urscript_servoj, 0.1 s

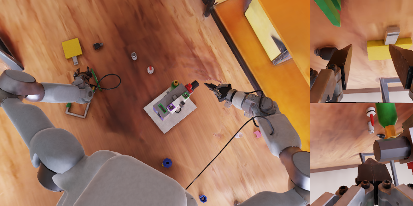R joints 10 55 -92 60 -103 -20 42, 540 -48 241, 13 86 -49, -97 21 11, 0. L joints 27 -27 72 -78 61 31 34, 375 574 67, 50 48 -72, -66 75 4, 43. Camera 122 3 1427, 19 10 -98, 46 -89 0
servoj([0.1715, 0.9554, -1.6077, 1.0496, -1.7937, -0.3405, 0.7258]) # right
rq_move(255) # right
servoj([0.4648, -0.4659, 1.2635, -1.3534, 1.0626, 0.5496, 0.5942]) # left
rq_move(146) # left

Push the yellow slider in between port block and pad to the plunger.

servoj([0.5254, -0.4668, 1.2029, -1.3087, 1.0505, 0.5669, 0.5609]) # left
